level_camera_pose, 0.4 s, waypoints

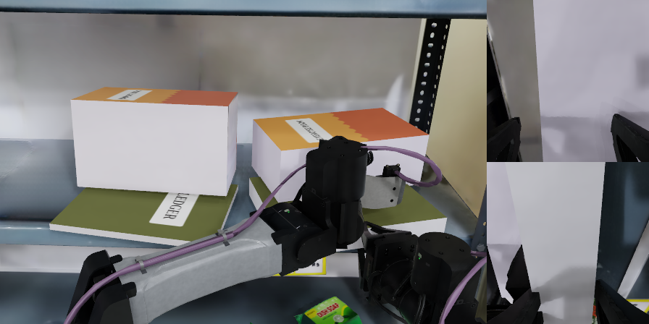R 193 410 619, -23 1 97, 0 100 -1, 34. L 154 317 702, 14 -4 99, -4 100 4, 63. Camera 802, 1 42 91, 100 -1 0
R548603405477501597500600499034 L538579426514496599496600504063

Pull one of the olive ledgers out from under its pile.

R549603401477501597501600499000 L536579431511495599497600505064
